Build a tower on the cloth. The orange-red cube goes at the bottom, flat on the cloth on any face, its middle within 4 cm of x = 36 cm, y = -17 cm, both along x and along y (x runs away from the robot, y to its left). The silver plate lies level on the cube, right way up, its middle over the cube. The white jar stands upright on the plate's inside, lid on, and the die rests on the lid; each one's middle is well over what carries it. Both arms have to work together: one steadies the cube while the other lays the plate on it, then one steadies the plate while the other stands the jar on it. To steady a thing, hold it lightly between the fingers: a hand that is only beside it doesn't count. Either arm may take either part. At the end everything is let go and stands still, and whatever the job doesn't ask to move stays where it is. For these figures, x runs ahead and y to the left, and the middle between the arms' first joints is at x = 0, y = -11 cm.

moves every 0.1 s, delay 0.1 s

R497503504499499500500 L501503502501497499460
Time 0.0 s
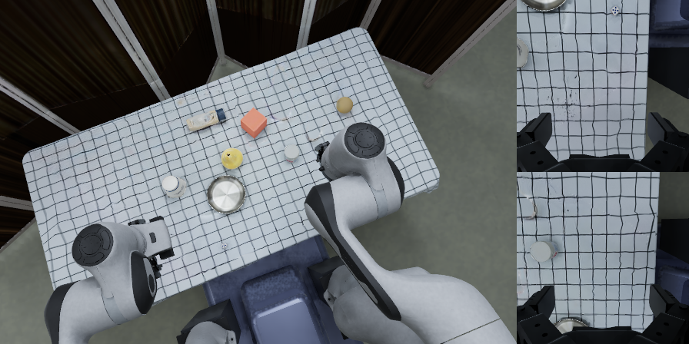C578 R545727297500600502536502407085e588643185 L432730249501600497535497406085e472643140

R494505508499498501500 L502507504502493498460
R485514520497496502500 L506517510504483495460
R476522531495493504500 L510528515505474491460
R464534545492490505500 L513543520505463486465
R455543556490488507500 L515553524504456483475
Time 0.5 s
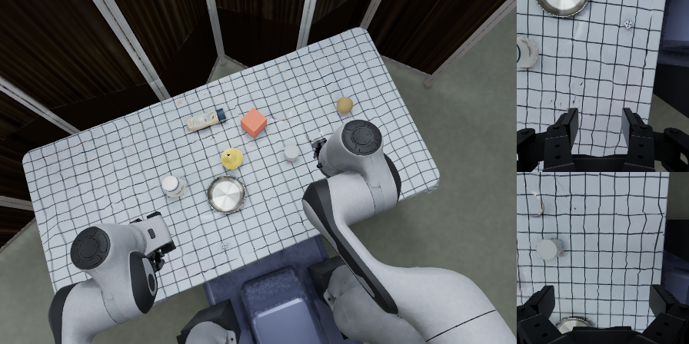C578 R543729301498600503540503408085e586641191 L435732253506600503549499413033e471643142

R449549564488487508500 L515559526502451480490
R447552568488486508500 L515561527501450478500
R447552570488486508500 L515560528498450477500
R448551571489486508500 L515559528496450475500
R448550571490486509500 L516559528493452473500
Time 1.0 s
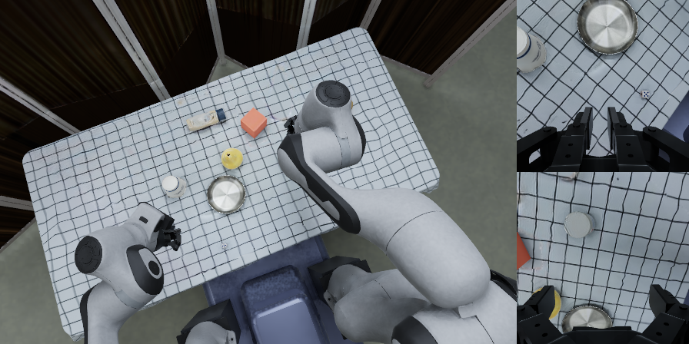C578 R526744321490599491554498416085e575636223 L441751263527594519588484456015e467638155

R448549570491486510500 L517559529491453472500
R448548570492486510500 L516560529489455471500
R448548568492486510500 L515559531487456470500
R450547563491487510500 L514558532486459469500
R451546559491488510500 L512559532485462469500
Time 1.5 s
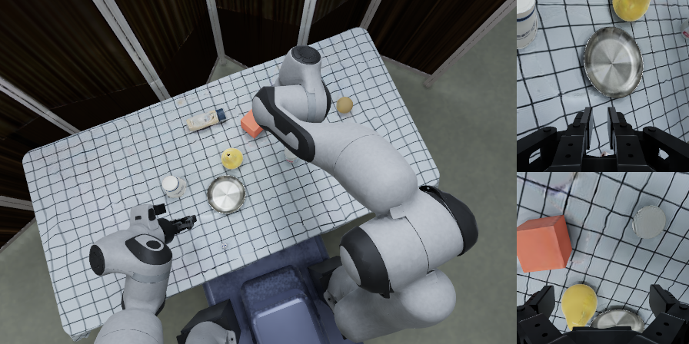C578 R509760345481596481568499426085e560646255 L449769273546582534584447513015e457636178

R459545546493490509500 L512558528488473476500
R466543535494493507500 L511556524490482483500
R477534520495496505500 L509545519494491491500
R484525508496497504500 L508534515497496496500
R489512502497498504500 L506520511
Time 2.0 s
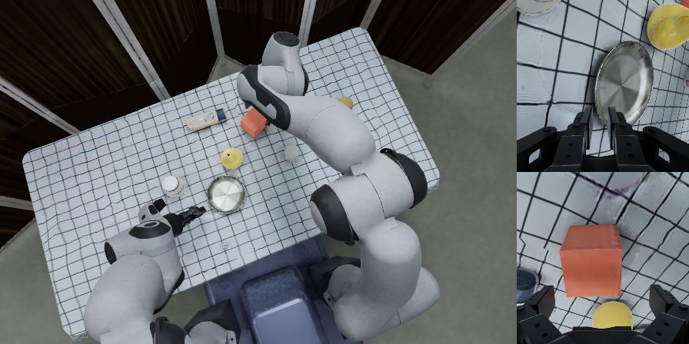C578 R498776359478594475574499433085e551662274 L453787280554574540560433543015e451641204

R493504499497499504500 L504510507
R495500500498499504500 L503505505
R495500500498499503500 L502503503
R496500499498499503500 L503503503
R496501498497499503500 L503503502
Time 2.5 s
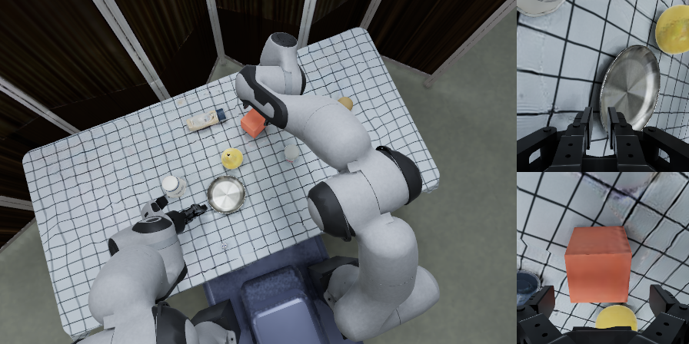C578 R497777359477594474575500434085e550664276 L453790282555574539559433544015e450643208

R497501498497499503500 L503503502
R498502500 L502504501
R499503501 L501504501
R499503501 L501503501
R498502500
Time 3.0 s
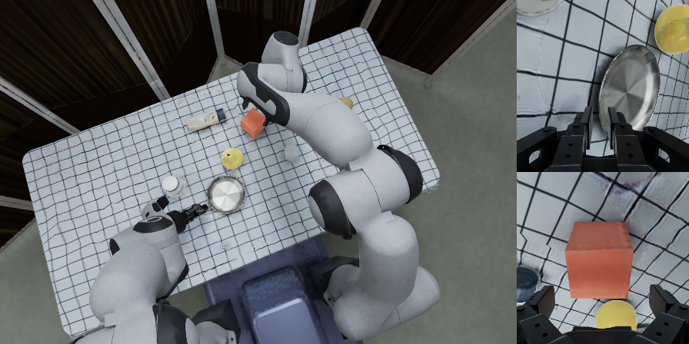C578 R496777359475593472575500434085e551665277 L454791282555574540559432544015e450644209

hold
hold
hold
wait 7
R500504498 L503503502
R499509498 L506508505
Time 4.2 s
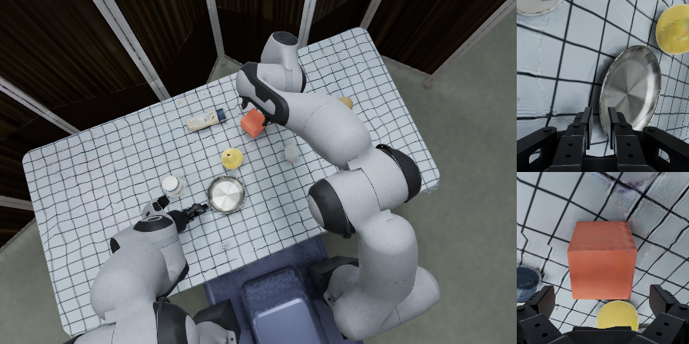C578 R495778359475592471575500434085e551666277 L454791283555574540559432544015e450644210

R497519496500502499500 L509511506
R495529494 L509515507
R493534493 L507515507
R492536494 L504515507
R493529496 L501512505
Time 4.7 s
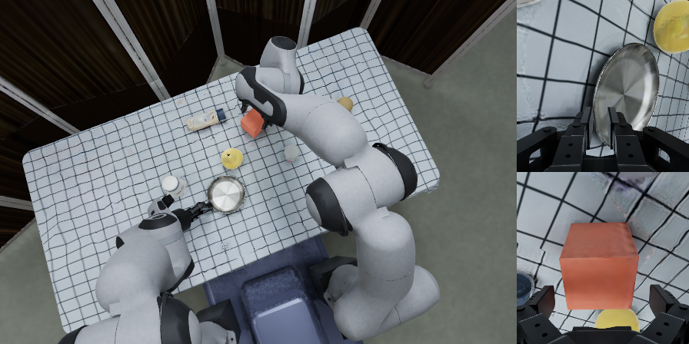C578 R495784357475592470575499434085e550668279 L458793284556573540558431543015e450645212

R494522497 L499509503
R496513499503502500500 L498506502
R497506501503502501500 L497505501
R498503501503501501500 L497504501
R499503500 L497504501
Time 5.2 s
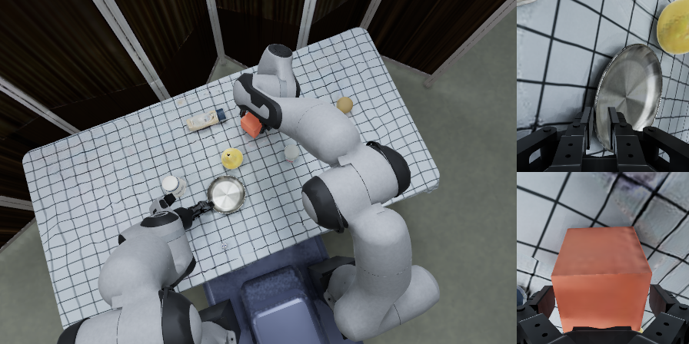C578 R493790357475592470575499434085e548670280 L458795285556573540558431543015e450647215

R499503500 L498503500
R499503500 L499502500
R500503498
R500501497
R501500498
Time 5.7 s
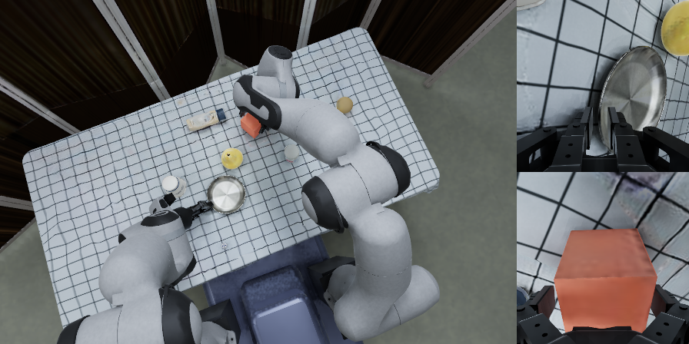C578 R493791357475593472574500433085e548670280 L458796285555574540559432544015e450647215

R501498498
R501496499
R501496499
R501496499
R501498499
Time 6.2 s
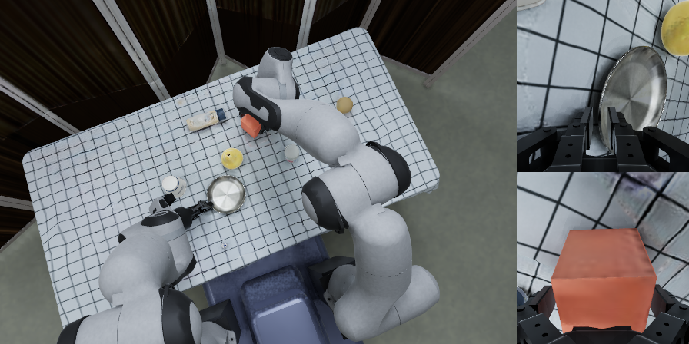C578 R493791357474593472574501433085e548670280 L458796285555574540559432544015e450647215

hold
hold
hold
hold
hold
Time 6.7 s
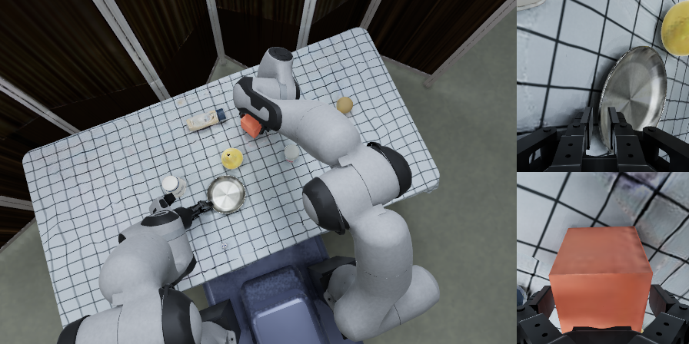C578 R493790356474593472574501433085e548669279 L458796285555574540559432544015e450647215

hold
R500500501500500500460 L502502501500500500494
R500500501500500500460 L503503502500500500494
R500500501500500500460 L503504502500500500495
R500500501500500500475 L503505502
R500501500499500500482 L502505502
